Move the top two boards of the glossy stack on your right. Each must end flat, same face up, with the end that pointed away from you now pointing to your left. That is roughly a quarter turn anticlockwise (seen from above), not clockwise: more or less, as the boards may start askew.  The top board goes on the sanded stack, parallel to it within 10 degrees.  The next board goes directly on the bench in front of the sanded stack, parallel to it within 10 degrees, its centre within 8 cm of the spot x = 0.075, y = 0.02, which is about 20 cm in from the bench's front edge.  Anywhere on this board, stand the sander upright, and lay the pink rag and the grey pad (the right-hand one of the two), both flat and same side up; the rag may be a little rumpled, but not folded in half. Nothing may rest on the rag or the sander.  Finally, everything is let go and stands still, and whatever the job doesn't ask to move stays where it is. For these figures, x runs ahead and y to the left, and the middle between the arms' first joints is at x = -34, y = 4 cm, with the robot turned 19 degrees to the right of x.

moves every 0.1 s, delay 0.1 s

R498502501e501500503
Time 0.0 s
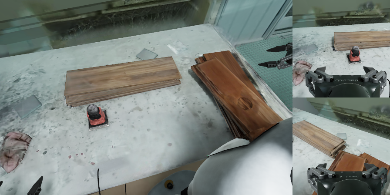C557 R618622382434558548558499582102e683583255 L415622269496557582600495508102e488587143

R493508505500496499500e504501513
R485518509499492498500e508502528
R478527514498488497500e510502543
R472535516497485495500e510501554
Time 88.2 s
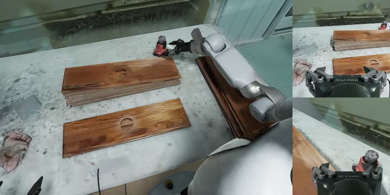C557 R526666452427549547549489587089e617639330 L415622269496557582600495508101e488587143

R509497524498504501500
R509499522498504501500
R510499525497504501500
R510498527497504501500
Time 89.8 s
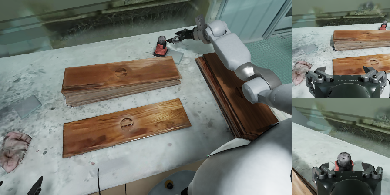C557 R535665475431551552560499580089e609628345 L415622269496557582600495508101e488587143

hold
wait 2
R497502504
R494505506
R488511509
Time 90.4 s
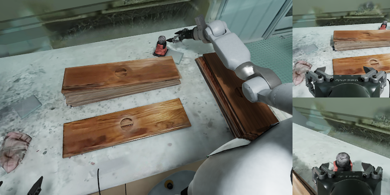C557 R536665476432550553561498580089e608628345 L415622269496557582600495508101e488587143

R484515510
R483516512
R485515511
R490511507
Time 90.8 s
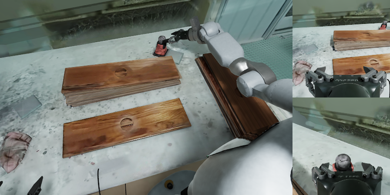C557 R530669481432550553560498580089e602624349 L415622269496557582600495508101e488587143

R492510505
R492509506
R491508505
R493507504
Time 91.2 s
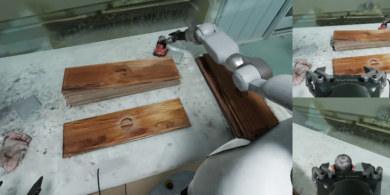C557 R527673483432550553560498580089e597619353 L415622269496557582600495508101e488587143

R495506503
R495505502
R495504502
R495504502
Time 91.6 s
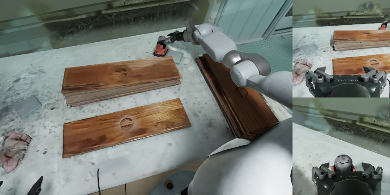C557 R525675485432550553561499580089e594616355 L415622269496557582600495508101e488587143

R496504502
R496504502
R497502501
R498501499
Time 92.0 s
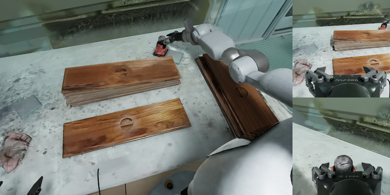C557 R524676486432550553561499580089e592613357 L415622269496557582600495508101e488587143

hold
hold
hold
hold
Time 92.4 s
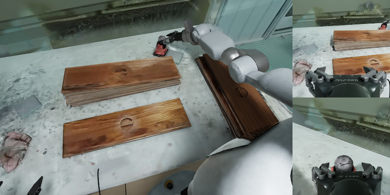C557 R524676486432550553560499580089e592612357 L415622269496557582600495508101e488587143

R499501500500500500460
R500501500500500500460
R500500500499500500460
R501499501500501500460
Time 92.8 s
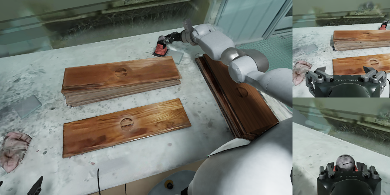C557 R523676485431551552560499580062e592612357 L415622269496557582600495508101e488587143

R501499501500500500460
R501499501500500500460
hold
hold
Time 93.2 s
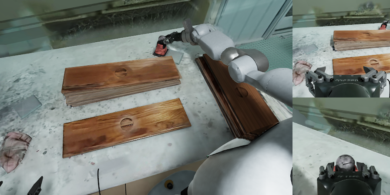C557 R523676485432551552560499580062e592612357 L415622269496557582600495508101e488587143

hold
hold
R501497500
R501495499
R508495492501498501490
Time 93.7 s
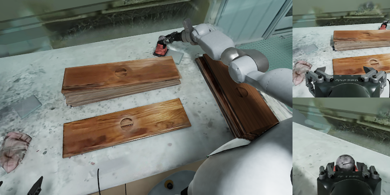C557 R524676485432552552561499580062e592613356 L415622269496557582600495508101e488587143

R515496486501497501490
R520495497501506501490
R520495509501515500490
R515495513501519500490
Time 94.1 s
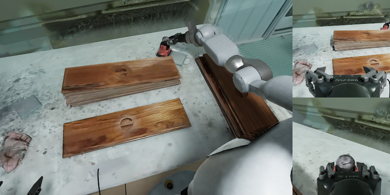C557 R531676483435552556565499576062e598622351 L415622269496557582600495508101e488587143

R511495512501519501490
R510496511501518501490
R512496511501518501490
R515496510501519501490
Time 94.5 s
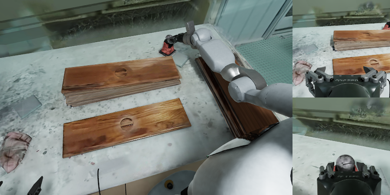C557 R537676488453552571583499556062e594629344 L415622269496557582600495508101e488587143

R515496509501519501490
R515496507501519501490
R516496505501519501490
R518497501500519501490e487502494
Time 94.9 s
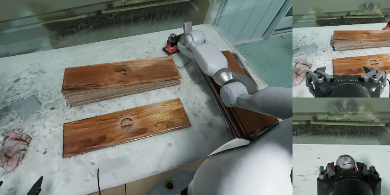C557 R546676491475551582595498530062e586631341 L415622269496557582600495508101e488587143

R520497498500520501490e489501495
R520497491501518500490
R518497485501516500490
R515497480501512501490
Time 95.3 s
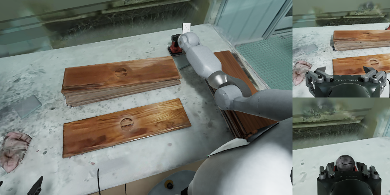C557 R555676488498551586600498503062e581633337 L415622269496557582600495508101e488587143

R513498477501509501490e505516482
R512497475501507501490e513517482
R510497474501504499490
R509497473501503500490
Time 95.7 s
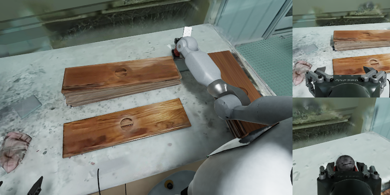C557 R561676478509551585599499490062e581639330 L415622269496557582600495508101e488587143

R507498473501503500490
R505498473500502501490e517514482
R505498472500502501490e523513484
R506497472
